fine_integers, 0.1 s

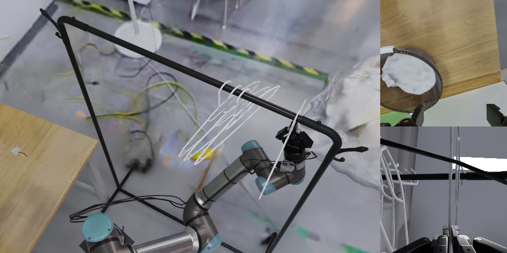R -369 -915 551, 25 4 97, -95 -19 25, 7. L 379 356 436, 48 2 -88, -1 100 1, 87. Camera -566 -134 1671, 34 -42 -84, -76 -65 1
-36901,-91479,55127,1915,2175,17606,745,37926,35556,43626,-36,26427,209,8697

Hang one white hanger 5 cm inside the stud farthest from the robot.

-36966,-91594,54611,1927,2160,17626,0,37926,35556,43627,-36,26427,209,8760
